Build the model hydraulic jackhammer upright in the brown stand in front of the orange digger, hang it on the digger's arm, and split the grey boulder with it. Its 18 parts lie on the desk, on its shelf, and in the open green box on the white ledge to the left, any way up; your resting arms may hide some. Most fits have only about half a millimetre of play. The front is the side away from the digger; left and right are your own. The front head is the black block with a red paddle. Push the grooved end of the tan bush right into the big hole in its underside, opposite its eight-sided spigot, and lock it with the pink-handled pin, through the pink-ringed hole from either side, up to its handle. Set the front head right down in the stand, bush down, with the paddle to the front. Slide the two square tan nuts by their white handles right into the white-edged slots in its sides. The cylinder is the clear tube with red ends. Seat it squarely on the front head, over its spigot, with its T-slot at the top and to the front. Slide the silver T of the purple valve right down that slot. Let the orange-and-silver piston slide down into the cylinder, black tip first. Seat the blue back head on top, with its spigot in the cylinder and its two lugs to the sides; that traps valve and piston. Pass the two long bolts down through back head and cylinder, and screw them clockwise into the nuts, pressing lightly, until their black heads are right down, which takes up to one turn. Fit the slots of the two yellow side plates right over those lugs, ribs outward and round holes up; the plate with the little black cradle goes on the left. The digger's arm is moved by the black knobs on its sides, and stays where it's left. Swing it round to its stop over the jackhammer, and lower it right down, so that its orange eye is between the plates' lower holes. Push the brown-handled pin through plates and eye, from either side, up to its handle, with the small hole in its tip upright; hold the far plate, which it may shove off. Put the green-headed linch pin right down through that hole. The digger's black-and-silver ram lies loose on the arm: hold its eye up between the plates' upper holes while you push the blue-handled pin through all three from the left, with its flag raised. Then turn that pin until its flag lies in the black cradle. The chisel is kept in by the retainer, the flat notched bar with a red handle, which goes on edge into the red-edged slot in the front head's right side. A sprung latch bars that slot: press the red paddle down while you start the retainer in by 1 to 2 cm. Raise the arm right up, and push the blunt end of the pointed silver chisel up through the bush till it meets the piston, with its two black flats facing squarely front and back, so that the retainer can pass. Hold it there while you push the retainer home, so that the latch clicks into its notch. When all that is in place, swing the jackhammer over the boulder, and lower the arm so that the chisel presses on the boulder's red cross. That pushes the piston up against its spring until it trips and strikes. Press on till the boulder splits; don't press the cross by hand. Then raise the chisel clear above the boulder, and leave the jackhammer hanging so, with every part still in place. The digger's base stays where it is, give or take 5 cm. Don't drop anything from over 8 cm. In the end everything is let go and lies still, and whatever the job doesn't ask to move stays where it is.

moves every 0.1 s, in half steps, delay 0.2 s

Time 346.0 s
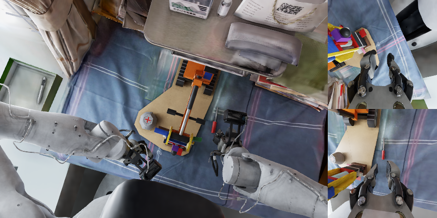C580 R551769275495585553598515485024e610667214 L485768251544588482431520431027e389672272

R489548504502502489508 L513538491500510492500
R492562512503506485507 L521544492504516487500
R484576509501506484505e442560555 L524554487501518485500
R485546505500502492500e456526544 L513534491500510492500
R490516500 L516524497509508486500
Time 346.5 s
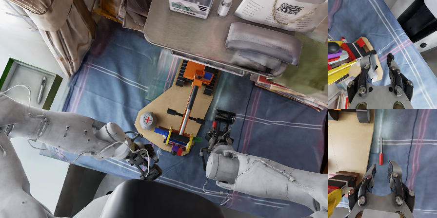C580 R549784278509583555598503481033e601677226 L490778248550583477424530442027e394679274

L528522498518512476500
L527516494519512474500
Re482482522 L526506499523508473500
Re478478525 L527500501523504473492
R501498504 L524500499523504473492
